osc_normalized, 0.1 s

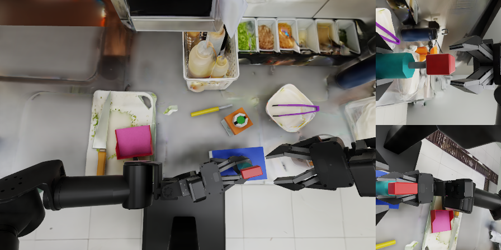R 257 -202 303, -19 68 -71, 96 26 0, 47. L 248 -168 194, 26 -97 0, -97 -26 1, 30. Camera 293 -6 707, 14 -1 -99, 0 -100 1

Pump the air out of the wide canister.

[0.000, 0.000, 0.000, 0.000, 0.000, 0.000, 0.13, 0.002, -0.008, -0.004, 0.044, 0.014, -0.004, 0.65]
